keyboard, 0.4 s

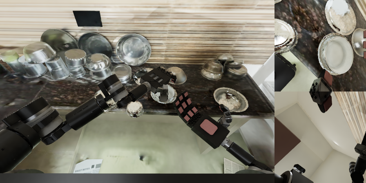R 340 490 344, 17 -45 88, -96 -27 4, 117, tips -36 85 166, 66 210 227, 66 238 202, 62 256 169. L 144 596 507, 85 51 -17, 2 -34 -94, 117, tips -32 -93 162, 56 -219 212, 51 -244 186, 46 -261 153. Base. Camera 685, 0 75 66, 100 1 0

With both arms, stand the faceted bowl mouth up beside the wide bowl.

R> x1 L> r4 w1 x1
